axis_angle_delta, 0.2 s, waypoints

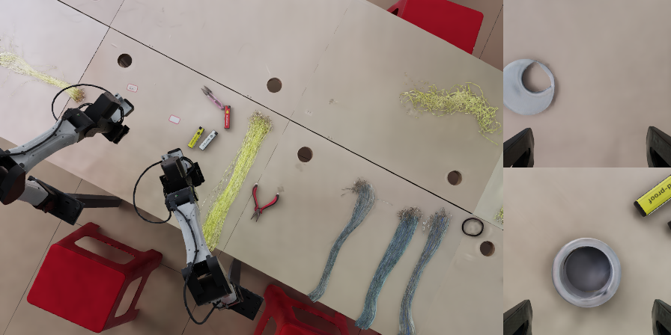R 285 -14 68, 26 30 -92, 75 -66 0, 79. L 328 255 53, 22 -5 -97, -25 -97 0, 75. Camera 290 -242 1523, 8 2 -100, 46 -89 2

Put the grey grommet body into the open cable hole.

right position: 0.7 0.9 -2.1; rotation: -0.25 0.81 0.53 0.3; gripper: 8.0
left position: 0.7 1.0 -0.1; rotation: 0.38 -0.24 0.90 0.5; gripper: 7.5
